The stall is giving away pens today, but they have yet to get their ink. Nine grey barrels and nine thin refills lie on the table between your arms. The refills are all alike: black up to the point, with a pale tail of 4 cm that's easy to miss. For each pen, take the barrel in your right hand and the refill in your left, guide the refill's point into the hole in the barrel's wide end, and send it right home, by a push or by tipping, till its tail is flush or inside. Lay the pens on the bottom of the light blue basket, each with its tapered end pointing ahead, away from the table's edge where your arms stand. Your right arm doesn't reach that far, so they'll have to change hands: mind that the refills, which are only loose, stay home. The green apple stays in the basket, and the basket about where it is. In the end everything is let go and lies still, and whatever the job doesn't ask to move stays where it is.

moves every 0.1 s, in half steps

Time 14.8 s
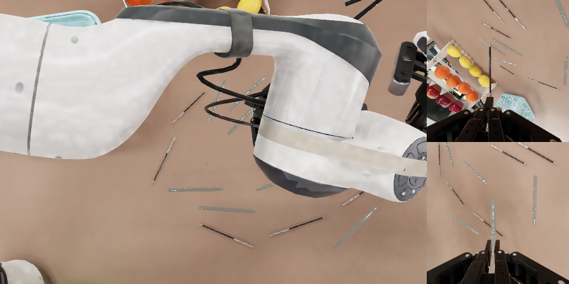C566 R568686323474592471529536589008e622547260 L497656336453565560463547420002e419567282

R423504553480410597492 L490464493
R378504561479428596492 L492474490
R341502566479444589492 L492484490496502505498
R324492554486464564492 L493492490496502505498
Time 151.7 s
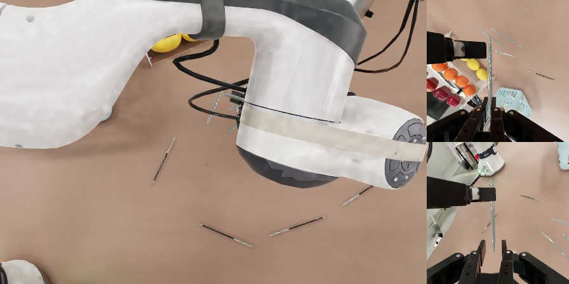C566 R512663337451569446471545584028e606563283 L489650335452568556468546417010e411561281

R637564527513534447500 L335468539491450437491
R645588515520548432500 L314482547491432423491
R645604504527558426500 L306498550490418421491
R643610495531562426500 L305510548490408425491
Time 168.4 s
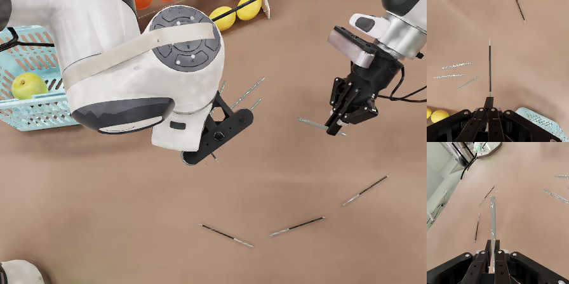C566 R536686333448567447471544585008e615563288 L467660331480594526422501437002e385545264

R485480500497494507492 L551456503537456510498
R496486498496496505492 L571456508550446512498
R499490497496496505492 L558468507540458509498
R499490497496496505492 L581460510558448507498
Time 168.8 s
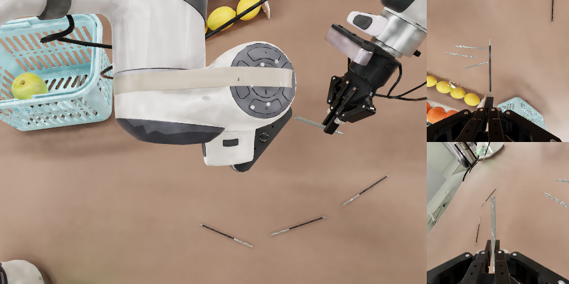C566 R535685333448566446469545584008e615563288 L475654333468585542439515422002e393549272

R498492499 L599452514573440504498
R498494499 L618472512571446504498
R498496499 L634502504559456500498
L600520502533470500498
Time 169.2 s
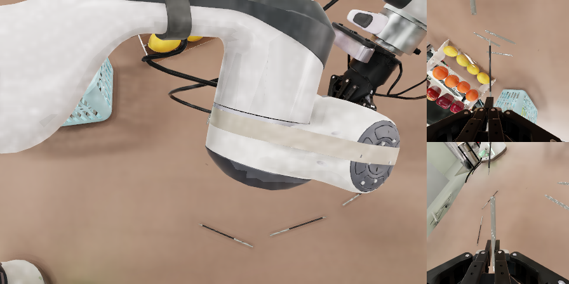C566 R534684333447564445468545583008e615564289 L490651334456568559457542420002e409559280

L559518505515480500498
L525502509505488502498
L507480510502492501498
L503468503
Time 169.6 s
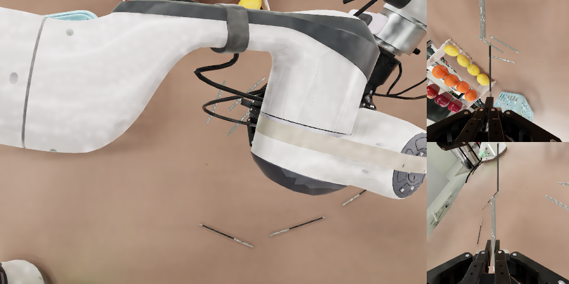C566 R534683333447564444467545583008e615564289 L495655335452565559462545419002e418567284

L502468496
L500476491
L498486490
L495494491
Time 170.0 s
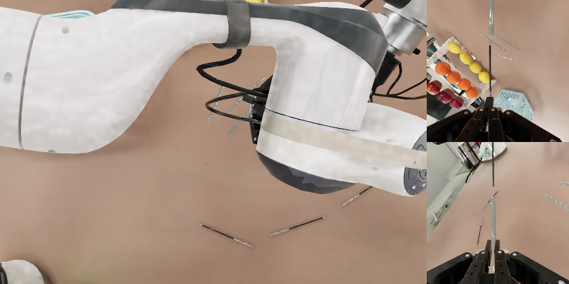C566 R534683333447564444467545583008e615564289 L496652335452565559463546419002e419567283

L494498495
L494498499
L494500499
L494500499
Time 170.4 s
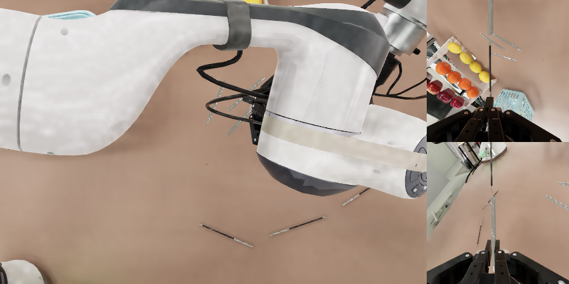C566 R534683333447564444467545583008e615564289 L496652334452564559463546419002e419567283

L494502499
L494502499
L494502499
L496502500
